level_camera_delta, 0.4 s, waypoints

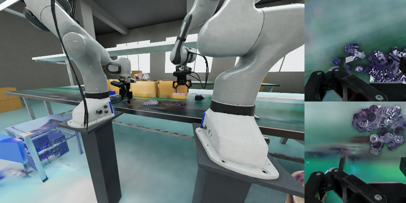R 255 138 770, 11 99 -4, -93 12 34, 88. L -231 216 765, -9 99 7, -77 -11 62, 87. Camera 225, 0 27 96, 100 0 0

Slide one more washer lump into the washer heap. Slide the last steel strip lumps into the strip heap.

R500500500500500500500 L491488508500500501501
